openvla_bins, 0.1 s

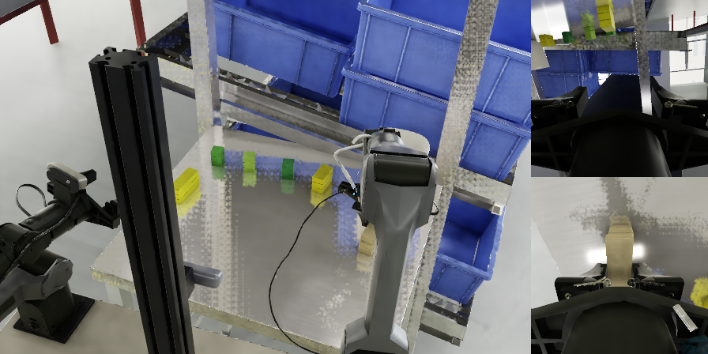R 226 95 1222, 9 69 72, -85 -32 42, 28. L -305 20 1162, 50 -41 76, -85 -42 32, 85. Camera 887, -1 -78 -62

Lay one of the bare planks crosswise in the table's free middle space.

118 124 123 131 119 120 44 128 128 128 128 128 128 255
